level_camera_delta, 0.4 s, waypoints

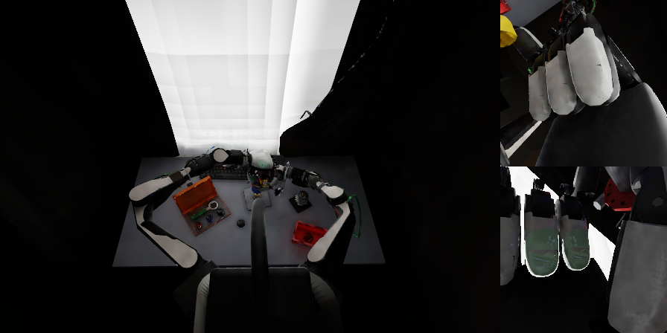R 35 1042 586, -74 -19 -65, 66 2 -76, 32, tips 37 99 76, 40 44 84, 18 74 8, 34 71 -5, 48 69 -18. L 60 929 536, 32 74 -59, 92 -9 39, 30, tips 30 -96 89, 32 -43 96, 16 -73 20, 28 -76 2, 48 -71 -4. Camera 1170, 0 83 55, 100 0 0

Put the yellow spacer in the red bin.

R528497521500501498523t499507501i500492502 L551548423499500496485t500500500
